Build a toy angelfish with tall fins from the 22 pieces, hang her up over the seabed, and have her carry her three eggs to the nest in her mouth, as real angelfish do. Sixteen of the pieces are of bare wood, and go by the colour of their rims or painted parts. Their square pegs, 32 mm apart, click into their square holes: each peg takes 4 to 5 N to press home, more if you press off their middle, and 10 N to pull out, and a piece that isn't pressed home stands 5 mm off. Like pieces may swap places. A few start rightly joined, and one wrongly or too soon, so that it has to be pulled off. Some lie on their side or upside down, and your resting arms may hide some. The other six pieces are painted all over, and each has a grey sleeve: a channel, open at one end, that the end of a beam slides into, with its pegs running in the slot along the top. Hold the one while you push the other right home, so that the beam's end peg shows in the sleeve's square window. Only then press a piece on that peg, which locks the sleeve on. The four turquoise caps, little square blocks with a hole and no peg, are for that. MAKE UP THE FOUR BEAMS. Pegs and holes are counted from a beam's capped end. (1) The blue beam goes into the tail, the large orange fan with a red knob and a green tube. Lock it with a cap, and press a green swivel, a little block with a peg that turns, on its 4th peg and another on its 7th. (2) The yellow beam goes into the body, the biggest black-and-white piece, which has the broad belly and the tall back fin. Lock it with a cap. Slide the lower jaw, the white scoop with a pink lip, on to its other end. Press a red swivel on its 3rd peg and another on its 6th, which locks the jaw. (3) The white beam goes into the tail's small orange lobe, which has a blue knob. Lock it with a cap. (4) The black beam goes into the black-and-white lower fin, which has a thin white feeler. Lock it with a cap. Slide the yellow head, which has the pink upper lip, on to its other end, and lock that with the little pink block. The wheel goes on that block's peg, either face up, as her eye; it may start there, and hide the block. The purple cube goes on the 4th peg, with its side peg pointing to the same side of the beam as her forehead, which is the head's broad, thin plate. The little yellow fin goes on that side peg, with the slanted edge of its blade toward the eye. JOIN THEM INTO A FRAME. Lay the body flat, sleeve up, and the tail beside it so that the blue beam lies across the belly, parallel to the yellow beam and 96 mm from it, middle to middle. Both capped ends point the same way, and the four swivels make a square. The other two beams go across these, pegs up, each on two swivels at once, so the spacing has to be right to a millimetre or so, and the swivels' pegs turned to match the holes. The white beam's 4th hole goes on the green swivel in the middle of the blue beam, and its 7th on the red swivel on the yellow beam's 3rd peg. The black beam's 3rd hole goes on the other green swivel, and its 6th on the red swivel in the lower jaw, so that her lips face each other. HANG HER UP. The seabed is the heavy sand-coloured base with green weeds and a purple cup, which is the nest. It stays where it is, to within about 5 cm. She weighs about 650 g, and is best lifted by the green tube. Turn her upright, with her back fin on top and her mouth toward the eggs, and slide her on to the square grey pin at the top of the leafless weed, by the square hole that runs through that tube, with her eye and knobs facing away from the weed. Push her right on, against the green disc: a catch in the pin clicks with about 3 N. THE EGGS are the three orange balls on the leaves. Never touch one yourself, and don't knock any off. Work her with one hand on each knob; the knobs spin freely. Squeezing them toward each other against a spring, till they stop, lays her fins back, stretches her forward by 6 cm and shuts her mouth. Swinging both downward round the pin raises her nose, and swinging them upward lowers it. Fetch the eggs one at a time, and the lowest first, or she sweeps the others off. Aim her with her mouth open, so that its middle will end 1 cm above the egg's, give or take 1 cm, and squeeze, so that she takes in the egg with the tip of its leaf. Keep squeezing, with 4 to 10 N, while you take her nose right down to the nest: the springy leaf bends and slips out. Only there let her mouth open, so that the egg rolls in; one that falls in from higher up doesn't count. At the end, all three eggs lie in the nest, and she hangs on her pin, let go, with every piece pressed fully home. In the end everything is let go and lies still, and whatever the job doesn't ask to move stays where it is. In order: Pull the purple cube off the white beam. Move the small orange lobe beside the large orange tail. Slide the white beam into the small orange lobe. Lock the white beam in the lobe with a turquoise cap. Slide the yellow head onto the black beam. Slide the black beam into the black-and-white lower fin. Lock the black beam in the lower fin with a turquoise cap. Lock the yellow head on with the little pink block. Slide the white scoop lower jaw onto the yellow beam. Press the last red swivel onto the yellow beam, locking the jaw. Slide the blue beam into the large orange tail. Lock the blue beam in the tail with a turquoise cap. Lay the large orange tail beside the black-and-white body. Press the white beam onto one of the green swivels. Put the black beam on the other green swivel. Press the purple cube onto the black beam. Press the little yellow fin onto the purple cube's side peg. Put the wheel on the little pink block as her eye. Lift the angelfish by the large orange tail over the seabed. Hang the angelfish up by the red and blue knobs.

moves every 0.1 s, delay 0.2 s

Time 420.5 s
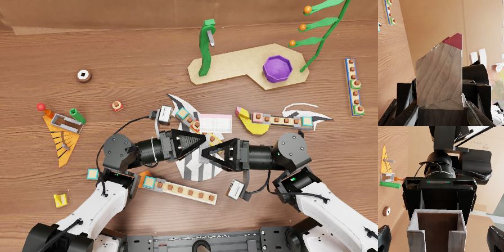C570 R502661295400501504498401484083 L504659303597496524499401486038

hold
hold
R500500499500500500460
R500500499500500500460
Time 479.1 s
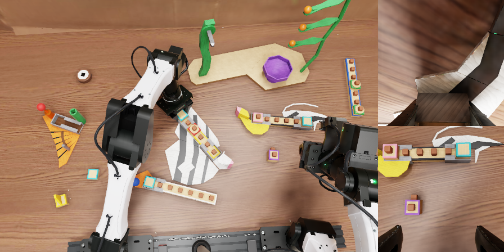C570 R576681302502586551600503491063 L488721342519595477576501565038

R504504495498502498500 L498503501
R503503496498502498500 L498503501
R503503496498501498500 L498503501
R503503496 L498503501
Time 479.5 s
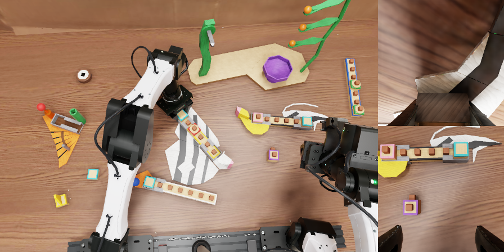C570 R577682302503586551599503490063 L488721342519595477576501565038

R503503496 L498503501
R503503496 L498503501
R503503496 L498503501
R502503496 L498503501
R501503496 L498503501
R502503496 L498503501
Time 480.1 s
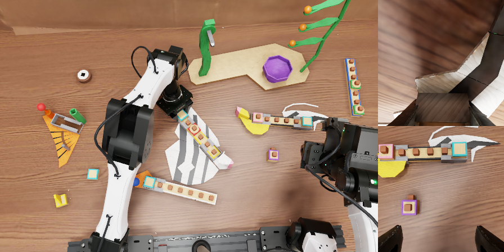C570 R577682302504586551599502489063 L488721343519596477576500565040

R502503497 L498503501
R501504497 L498503501
R501503497 L498503501
R502503496 L498503501501500502527
R502503497 L498503501501500502527
R501503497 L498502500501500502522
R501503497 L499502499
R501503497 L499502499
R502503497 L499502499
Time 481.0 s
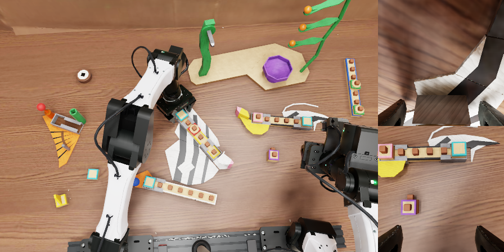C570 R577682302504586551599502489063 L488722343518596478576500564063

R502503497 L499502499
R502503497 L499502499
R501503497 L499502499
R501503497 L499502499
R501503497 L499502499
R501503497 L499502499
R501503497 L499502499
R502503497 L499502499
R502503497 L499502499
R501502498 L499502499
R500502498 L499502499
R501502498 L499502499
R501502498 L499502499
R501502498 L499502499
R501502498 L499502499
R501501498 L499502499
R501502498 L499502499
R501502498 L499502499
R501502498 L499502499
R501502498 L499489501501500501500
R501501498 L500477503502500501500
R500501498 L501465507504500500500
L502454511506499499500
L492441514509499500493
